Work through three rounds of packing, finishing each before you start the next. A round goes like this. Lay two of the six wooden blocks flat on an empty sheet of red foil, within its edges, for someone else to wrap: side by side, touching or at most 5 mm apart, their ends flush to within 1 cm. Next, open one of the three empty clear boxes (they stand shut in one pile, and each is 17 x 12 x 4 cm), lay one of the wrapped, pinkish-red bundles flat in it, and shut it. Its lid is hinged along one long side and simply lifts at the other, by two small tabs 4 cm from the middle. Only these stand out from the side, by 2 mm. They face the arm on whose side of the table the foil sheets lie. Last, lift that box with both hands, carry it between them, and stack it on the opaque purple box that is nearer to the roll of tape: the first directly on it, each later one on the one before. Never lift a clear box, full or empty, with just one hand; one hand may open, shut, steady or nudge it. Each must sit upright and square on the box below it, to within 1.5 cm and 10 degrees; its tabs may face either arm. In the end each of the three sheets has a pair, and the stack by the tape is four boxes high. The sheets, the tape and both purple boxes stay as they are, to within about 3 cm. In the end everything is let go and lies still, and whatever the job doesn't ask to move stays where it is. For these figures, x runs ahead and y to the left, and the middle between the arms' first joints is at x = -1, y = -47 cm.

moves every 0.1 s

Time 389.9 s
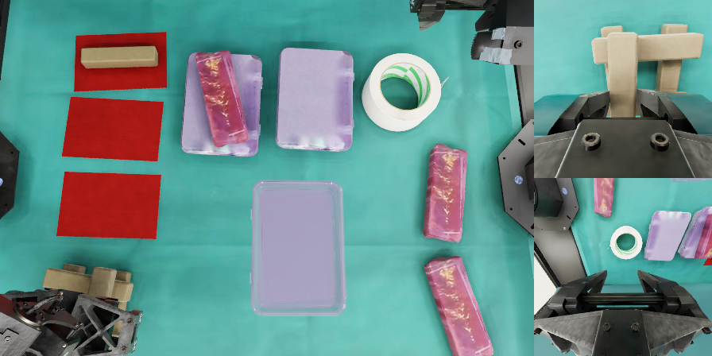C578 R561628325499600500400499499066 L446654239498600502599502484025

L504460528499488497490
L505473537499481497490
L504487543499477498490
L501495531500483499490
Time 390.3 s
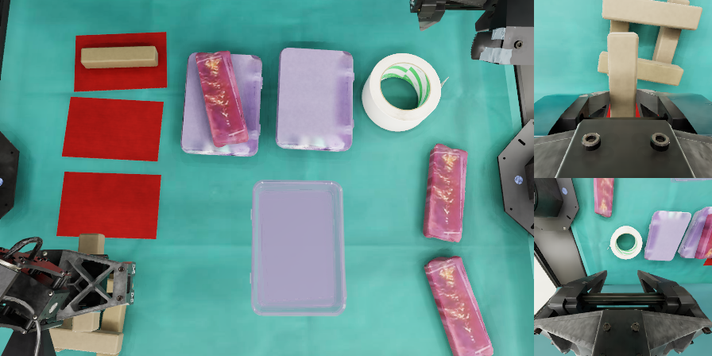C578 R561628325499600500400499499066 L447647250500600501600500503024

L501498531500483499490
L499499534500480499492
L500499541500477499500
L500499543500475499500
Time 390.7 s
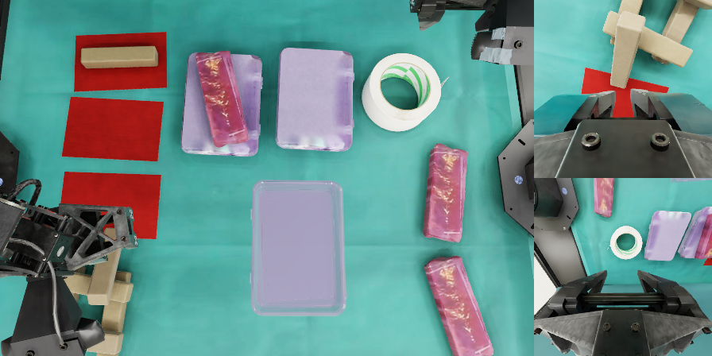C578 R561628325499600500400499499066 L446647262499600501597500525015

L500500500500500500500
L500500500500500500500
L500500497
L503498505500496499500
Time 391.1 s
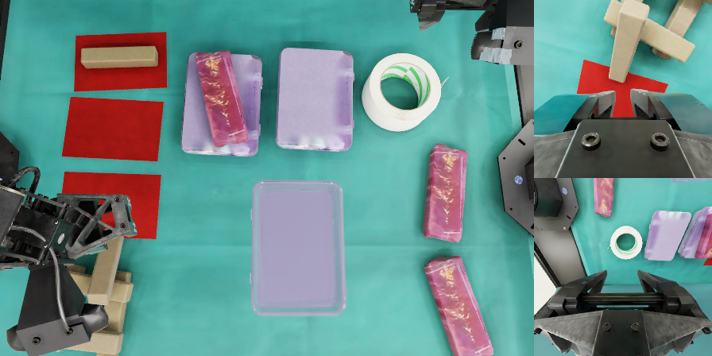C578 R561628325499600500400499499066 L446648263499600501596501526015

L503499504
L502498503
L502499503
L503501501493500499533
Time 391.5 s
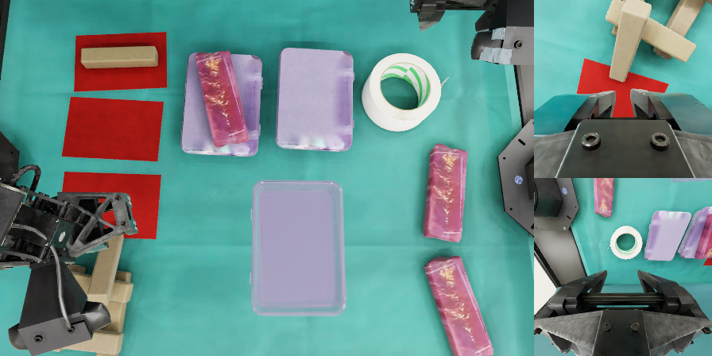C578 R561628325499600500400499499066 L446648263499600500596501527021

L503504500487502500533
L504506498483504499520
L503507497482504499500
L502507496481504499500
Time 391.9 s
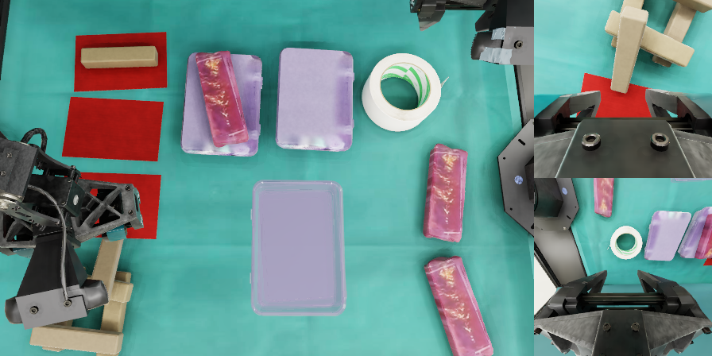C578 R561628325499600500400499499066 L447650263499598481598504520046

L502508496481504500500
L502508495481505500500
L502509495481505500500
L501506497487502500500
